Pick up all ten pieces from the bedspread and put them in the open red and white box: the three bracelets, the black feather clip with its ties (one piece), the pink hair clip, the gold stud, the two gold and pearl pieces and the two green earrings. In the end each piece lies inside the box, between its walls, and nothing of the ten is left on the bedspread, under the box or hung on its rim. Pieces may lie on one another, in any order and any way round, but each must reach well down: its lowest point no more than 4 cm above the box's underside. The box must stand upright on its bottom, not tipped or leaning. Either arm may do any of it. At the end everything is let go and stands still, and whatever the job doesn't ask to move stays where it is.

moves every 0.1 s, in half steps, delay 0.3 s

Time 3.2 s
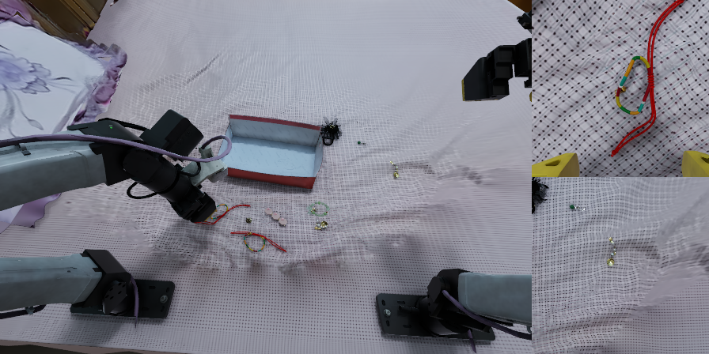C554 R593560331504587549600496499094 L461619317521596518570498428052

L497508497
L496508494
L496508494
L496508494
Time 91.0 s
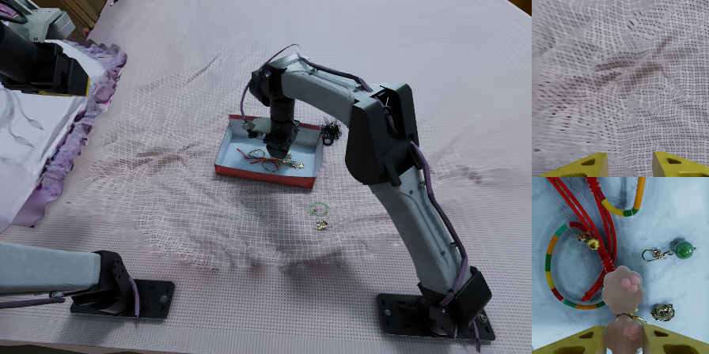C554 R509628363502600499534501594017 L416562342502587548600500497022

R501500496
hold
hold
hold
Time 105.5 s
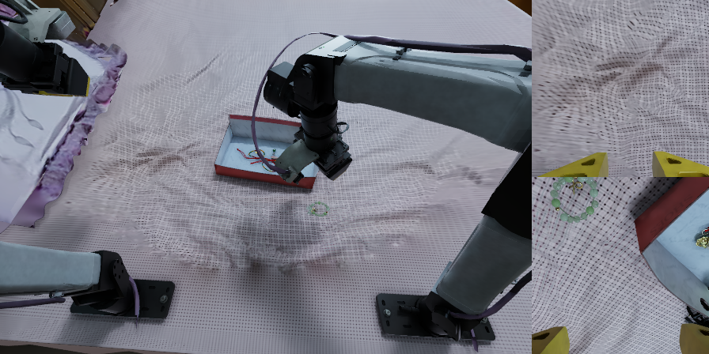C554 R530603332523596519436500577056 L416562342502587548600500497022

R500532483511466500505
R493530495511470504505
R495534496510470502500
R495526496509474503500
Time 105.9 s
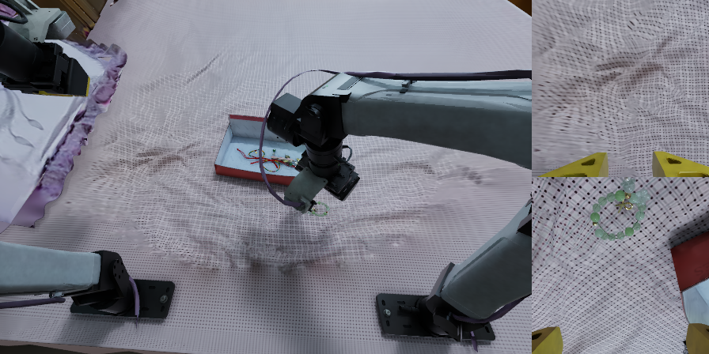C554 R532610325523595522424504564063 L416562342502587548600500497022

R493518502509478503500
R492512505509482505500
R494510506509484505500
R496510505509486505500
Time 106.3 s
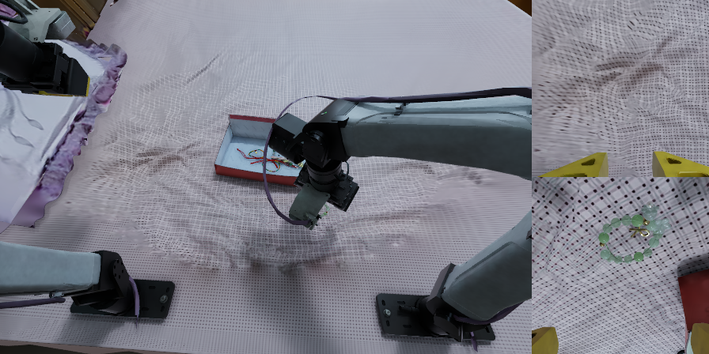C554 R532617323522594525416506553067 L416562342502587548600500497022

R497510501508486503500
R497508501508488503500
R495506502508488503500
R497504503507490505500
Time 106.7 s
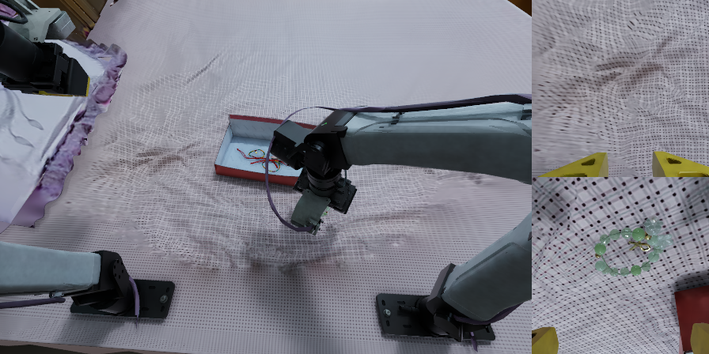C554 R532620323520594527412506547067 L416562342502587548600500497022

R499500502507494505500
R499496502507496505500
R499494502507498505500
R499492502507498505500
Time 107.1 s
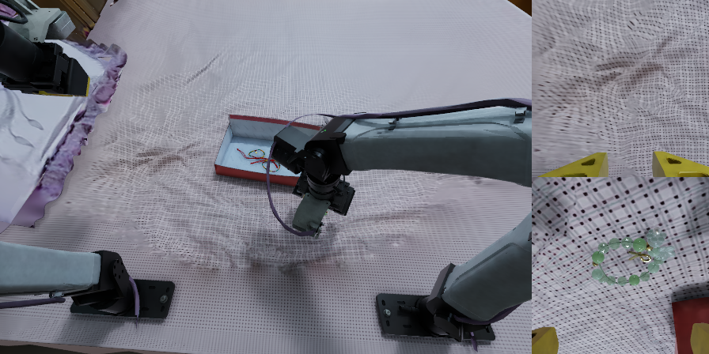C554 R532623323519594528410506543067 L416562342502587548600500497022

R500492500505498504500
R500492500
R499494502
hold
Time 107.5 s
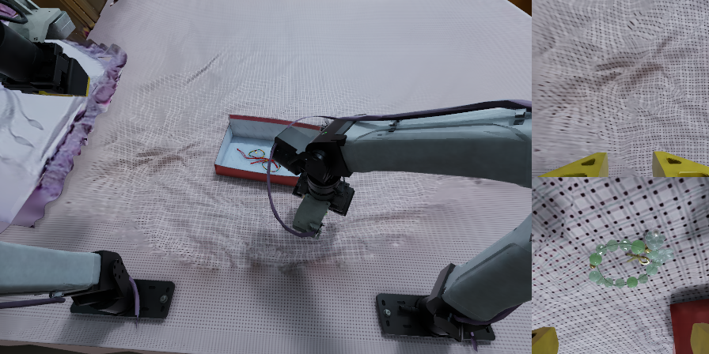C554 R532623323518594529409505542067 L416562342502587548600500497022

hold
hold
hold
hold
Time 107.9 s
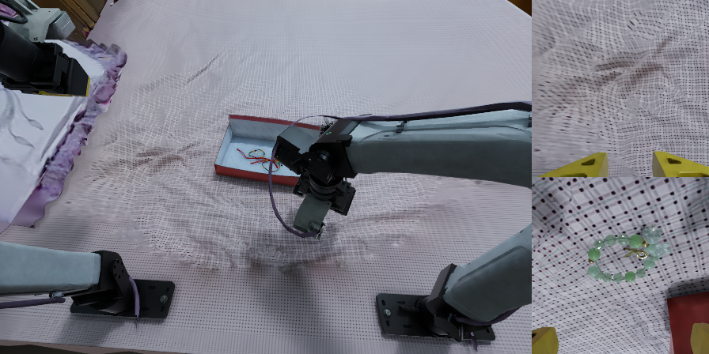C554 R532622323517594531409503541067 L416562342502587548600500497022

R498518493
R497536490
R497536490
R496536499
R494536504
R496540505
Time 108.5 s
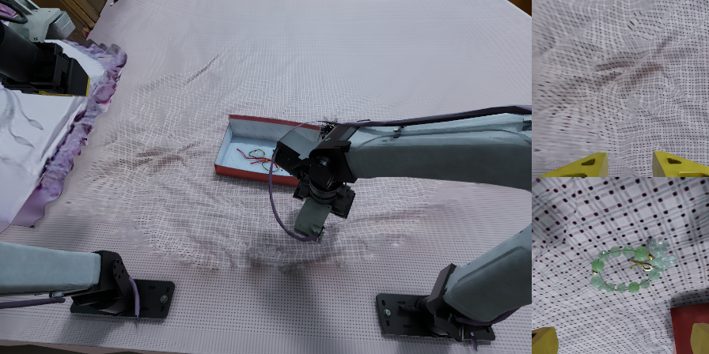C554 R532624322517594531408504540067 L416562342502587548600500497022

R499542502
R499534504
R501530504
R502528507
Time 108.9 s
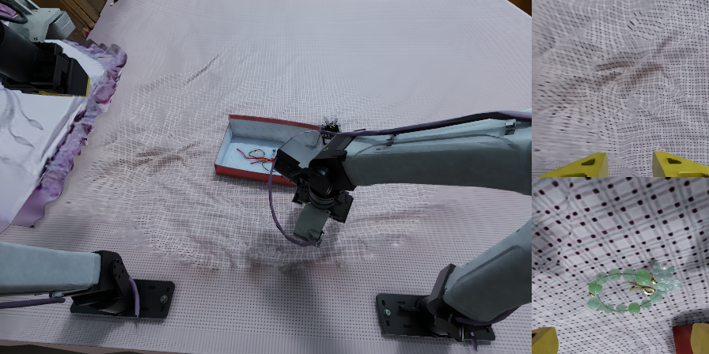C554 R531628322516593532408503540067 L416562342502587548600500497022

R504530506
R504532506
R503526503
R505520504
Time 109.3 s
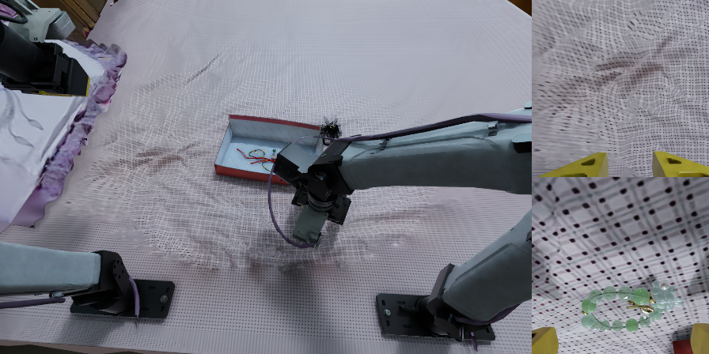C554 R531631322516593532408502540067 L416562342502587548600500497022

R506514502
R506514502
R506514500
R508514501
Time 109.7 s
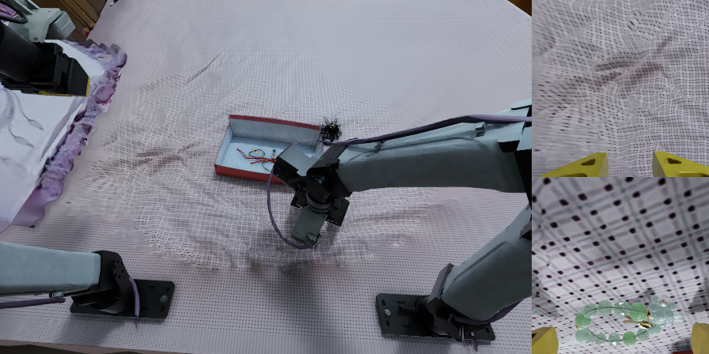C554 R531633323515593533408501540067 L416562342502587548600500497022

R506512500
R504508501
hold
hold
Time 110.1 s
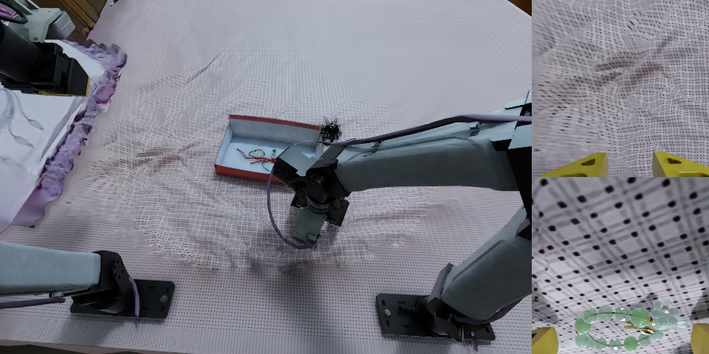C554 R531634323516593532408502540067 L416562342502587548600500497022

hold
hold
R500498500500500500460
R500498500500500500460
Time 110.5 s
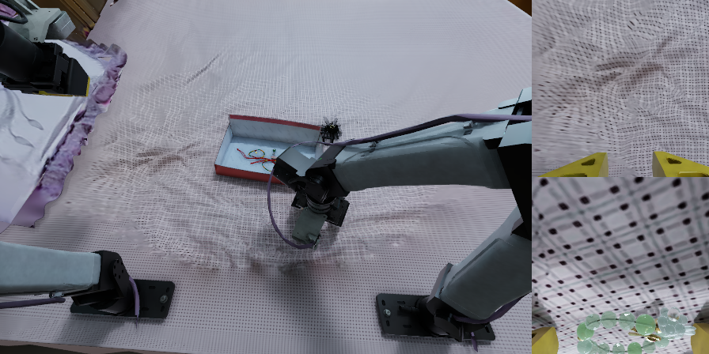C554 R531635323517594531409503541067 L416562342502587548600500497022

R500498500500500500460
R500498500500500500460
R500498500500500500460
R500498500500500500460
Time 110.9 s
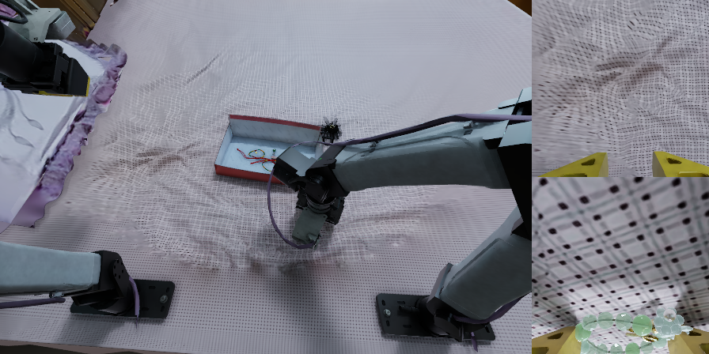C554 R531635323517594531409503541044 L416562342502587548600500497022

R498478495497516501490
R497458490492530504490
R493438489491544507490
R493430485488552510490
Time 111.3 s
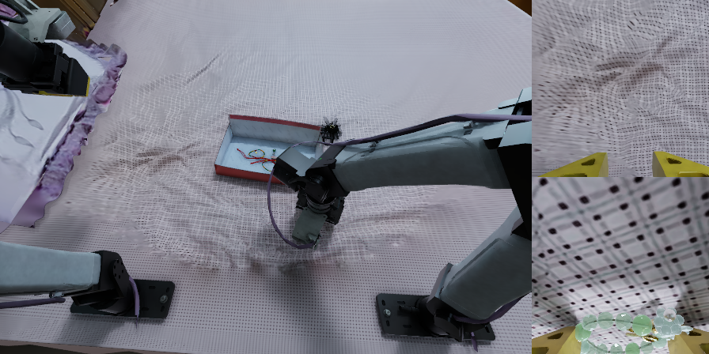C554 R532635323517594531409503541044 L416562342502587548600500497022

R500430477484556509490
R504430472481558510490
R501428473481558510490
R497430473481558510490
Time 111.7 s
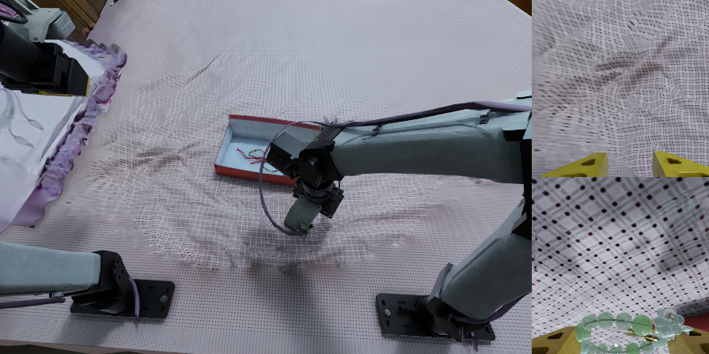C554 R529626324519595527417500556044 L416562342502587548600500497022

R492430480481558512490
R488436485481558512490
R484444492478558513490
R479448499480558514490
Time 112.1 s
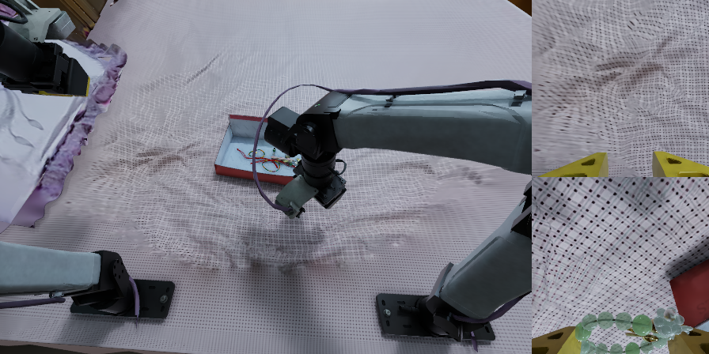C554 R528615324518597517435498576044 L416562342502587548600500497022

R474454507482556515490
R469458514482556515490
R465468521483556517490
R463476527485556518490
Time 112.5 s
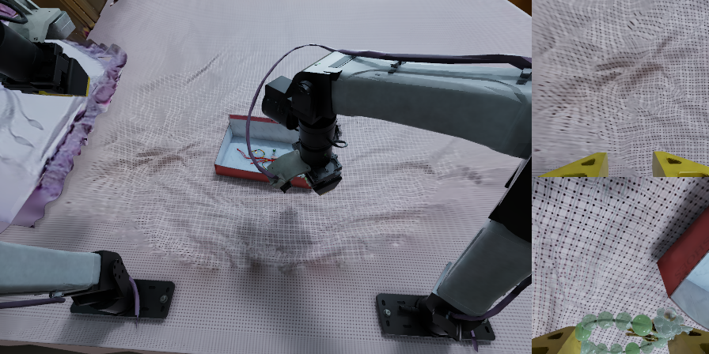C554 R525606327513599508457498590044 L416562342502587548600500497022

R461484531485556518490
R458486534486556520490
R455490537488556521490
R454492539490558522490
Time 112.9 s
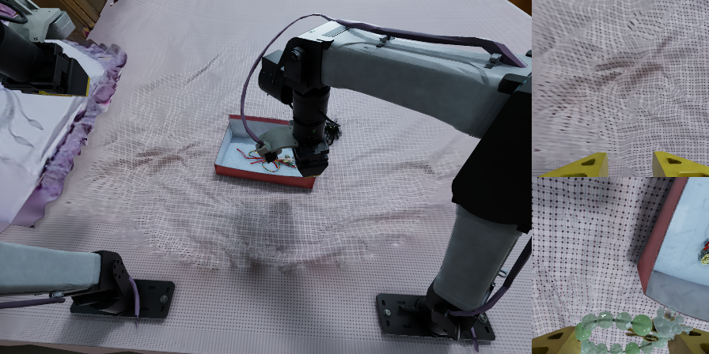C554 R520602334506600502482500598044 L416562342502587548600500497022

R451494540492558523490
R451496542492558523490
R452496544494556521490
R449496547496556522490
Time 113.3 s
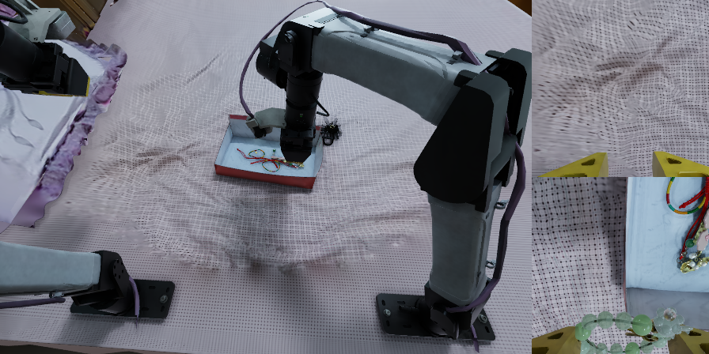C554 R514601342498600499508501600044 L416562342502587548600500497022

R450502550498556523490
R447504553500558523490
R447512557502558524490
R444514560504558525490
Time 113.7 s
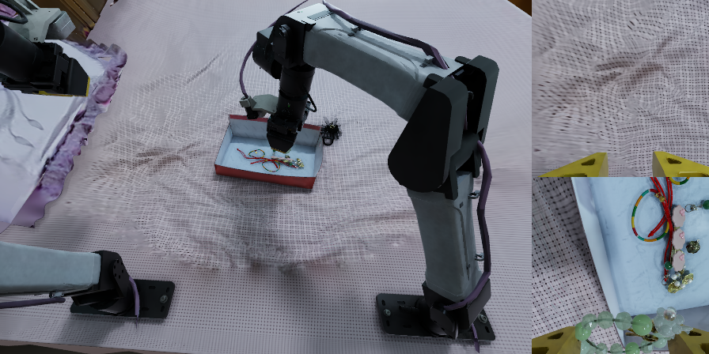C554 R509602350490599500534503594044 L416562342502587548600500497022

R444522560506558524490
R443526562510558525490
R446532561513558524490
R449538558513558522490
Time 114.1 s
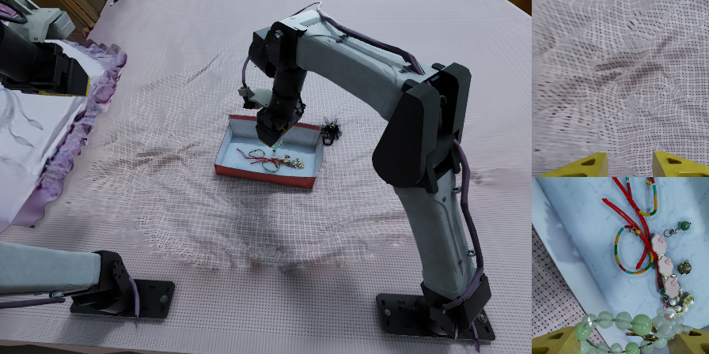C554 R504605356484599504557506582044 L416562342502587548600500497022

R455550554515560518490
R457554554517560517490
R463538542516544514490
R460530539518540515490
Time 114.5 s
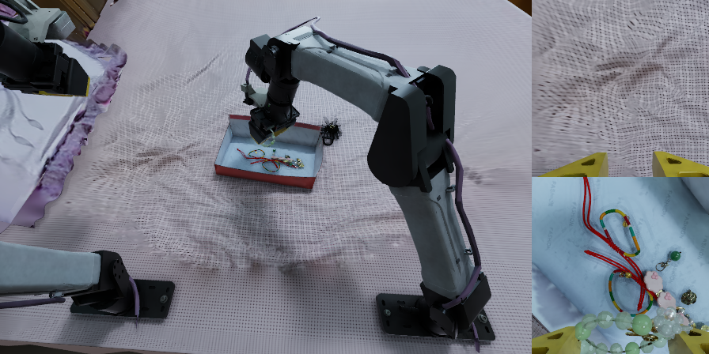C554 R499611363479597512577508564044 L416562342502587548600500497022

R464526536519536513490
R467530533517536512490
R473520526514528509490
R474516525514524509490
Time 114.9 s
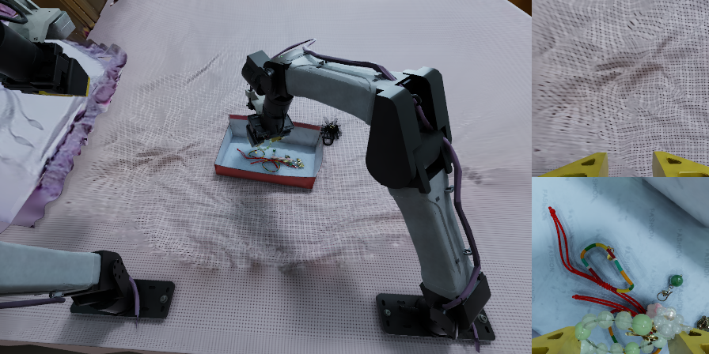C554 R497619367480596521589508546044 L416562342502587548600500497022

R477516522514522509490
R479520518512520507490
R479518516511518506490
R476512519512518507490
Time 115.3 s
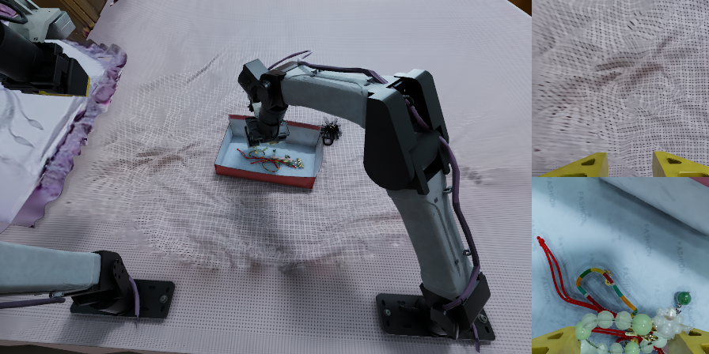C554 R495623369481594527594509534044 L416562342502587548600500497022

R479516518511518506490
R483518513509516505490
R483516511509510505490
R484510509507506505490
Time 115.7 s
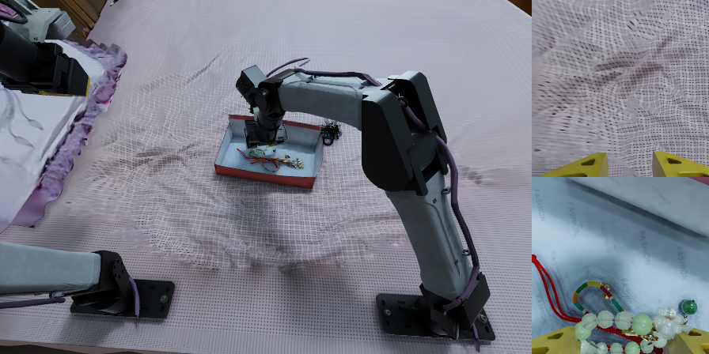C554 R494625370483594531596509527044 L416562342502587548600500497022

R484504509507504505490
R483498511507504505490
R484500509507504505490
R484500509508502503490
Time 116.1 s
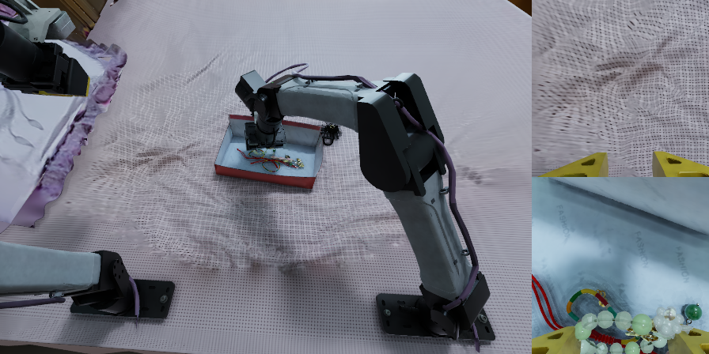C554 R494628370484593532597509523044 L416562342502587548600500497022

R485500507508502503490
R490502505
R495502502
hold
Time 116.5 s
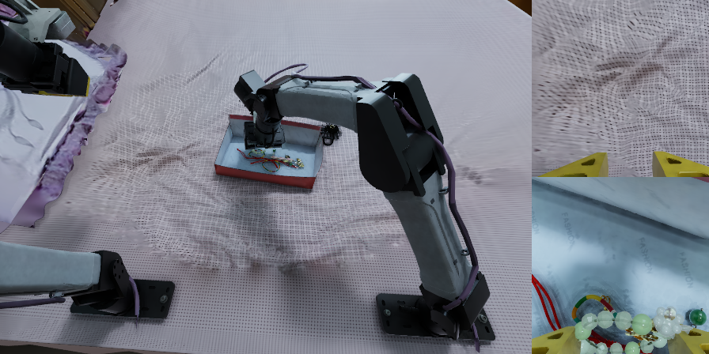C554 R493628371483592534597509522044 L416562342502587548600500497022

R504502499
R503504499
R503502499
hold
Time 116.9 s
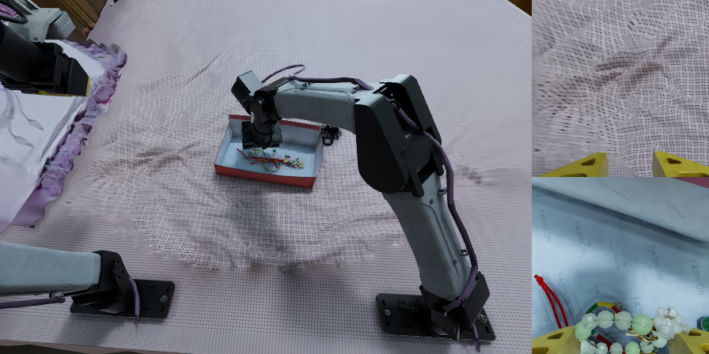C554 R492627372483591536597510522044 L416562342502587548600500497022

hold
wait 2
R503498499498500499520
R501498498498500499520
R505470493496504501518
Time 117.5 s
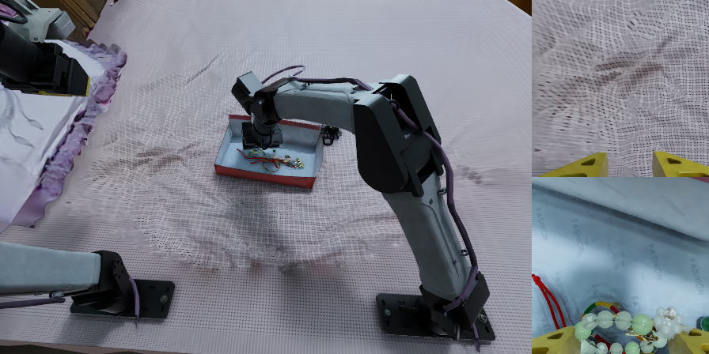C554 R492628372483592536597509522044 L416562342502587548600500497022

R509440486491510501500
R524398486488520504500
R539366487486526508500
R571366492482528508500
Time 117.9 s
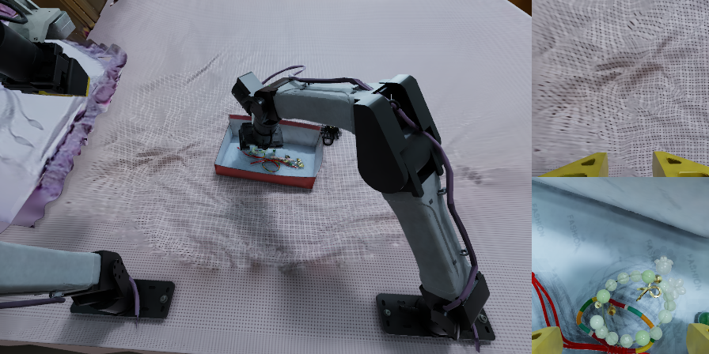C554 R492627371484592535597509521062 L416562342502587548600500497022

R603372497479530510500
R618398505479530510500
R611418506483526511500
R594434505485520512500
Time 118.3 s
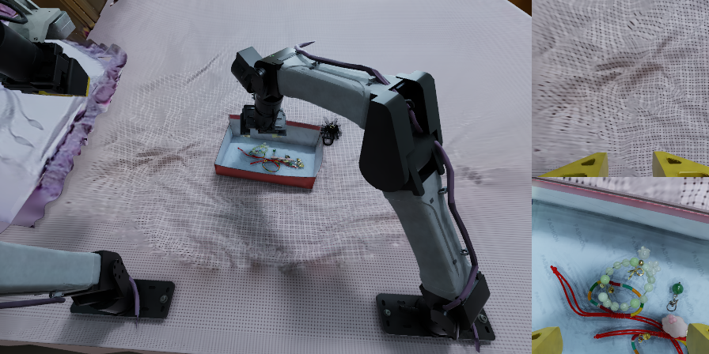C554 R497614371486594531599511510062 L416562342502587548600500497022

R555444496491510512500
R551448501493510514511
R557454508495512515511
R570454517495514515506
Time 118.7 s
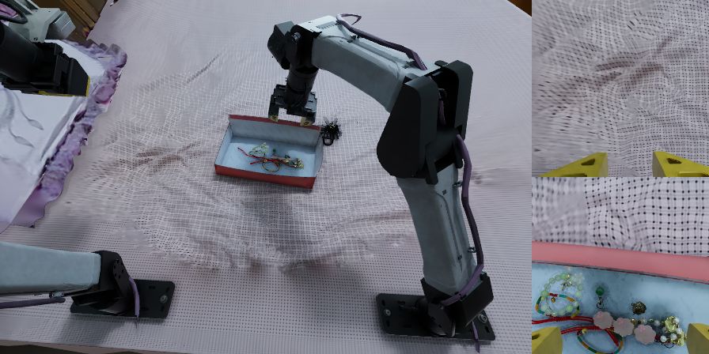C554 R515607376490597524599512493062 L416562342502587548600500497022

R558456515498512512500
R560462517498512512512
R558478515493510512512
R566488518491510514506
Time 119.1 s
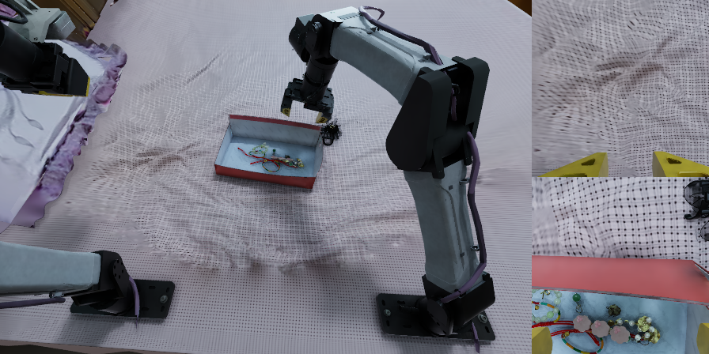C554 R525606379488597520597515484073 L416562342502587548600500497022

R548492513491506512500
R551512512490508509509
R542522507488508510509
R540524508490508511506
